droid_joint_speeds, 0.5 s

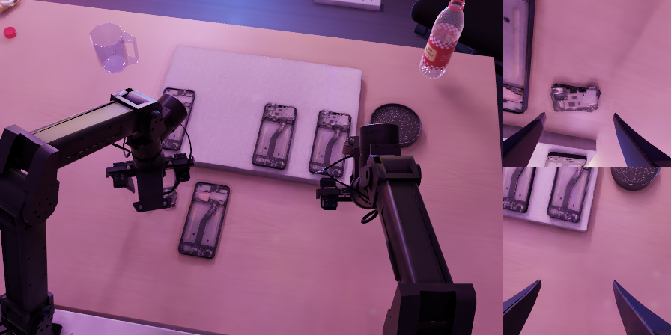R joints 11 80 65 -48 1 0, 328 -242 129, 39 8 -92, 18 -98 -1, 86. L joints -22 111 84 -61 -2 139, 336 164 41, 0 2 -100, -31 95 2, 80. Camera -227 -137 1066, 53 9 -84, 17 -99 0

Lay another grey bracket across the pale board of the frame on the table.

[0.00, 0.00, 0.00, 0.00, 0.00, 0.00, 0.00, 0.00, 0.00, 0.00, 0.00, 0.00, 0.00, 0.09]
